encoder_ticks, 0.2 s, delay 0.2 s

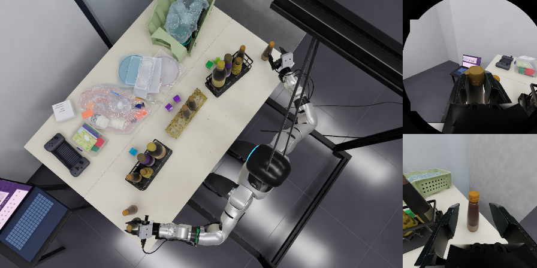R joints 17 -57 -30 12 63 6 0, 259 -494 149, 85 -51 -13, -51 -86 0, 55. L joints 10 66 31 16 -61 8 4, 280 511 188, 82 57 -5, 57 -82 0, 24. Camera 157 174 1410, 10 -12 -99, -78 -62 0
2243,1394,1704,2181,2760,2111,2044,55,2160,2795,2399,2226,1349,2135,2093,24

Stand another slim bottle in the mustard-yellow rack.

2243,1394,1702,2181,2760,2112,2043,57,2245,2767,2425,2061,1327,2151,2143,0
